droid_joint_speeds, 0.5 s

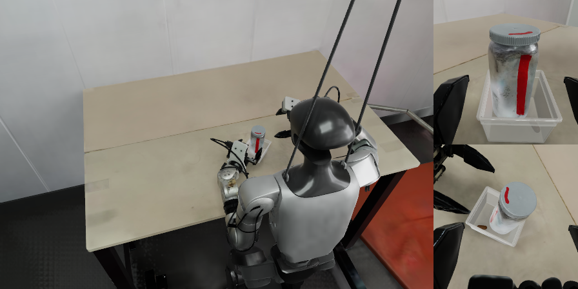R joints -53 -44 15 -30 17 72 55, 312 -44 174, 41 65 -64, 91 -35 22, 84. L joints -4 9 1 -14 -6 10 -42, 311 47 89, 72 -69 -2, -69 -72 1, 74. Camera -409 336 944, 65 -15 -74, -22 -97 0

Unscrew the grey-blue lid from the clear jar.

[0.00, 0.00, 0.00, 0.00, 0.00, 0.00, 0.00, 0.01, 0.01, 0.01, 0.02, -0.02, -0.01, 0.01, -0.01, 0.12]
